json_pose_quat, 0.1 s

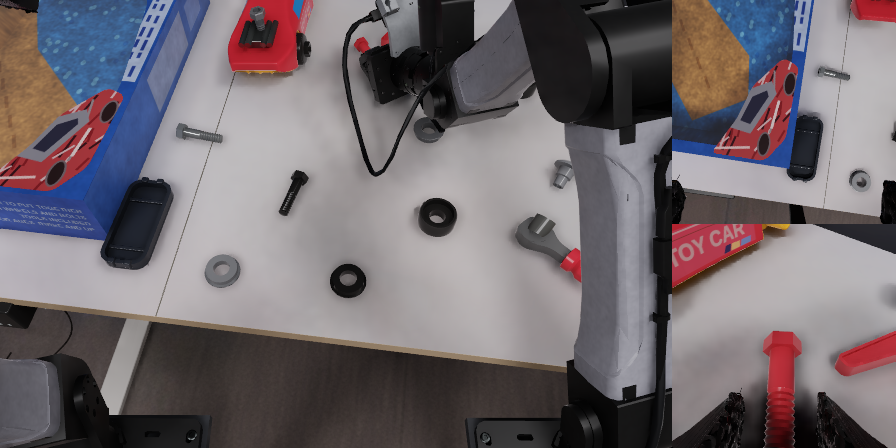R 540 -52 15, 77 44 -47, 50 -87 1, 37. L 275 279 305, 46 0 -89, 1 -100 0, 94. Camera -84 -3 555, 53 1 -85, 1 -100 -1
{"right": {"position": [0.540, -0.052, 0.015], "rotation": [0.130, -0.828, -0.222, -0.498], "gripper": 0.037}, "left": {"position": [0.275, 0.279, 0.305], "rotation": [0.001, -0.972, -0.005, -0.236], "gripper": 0.094}}

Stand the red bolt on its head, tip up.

{"right": {"gripper": 0.036}}
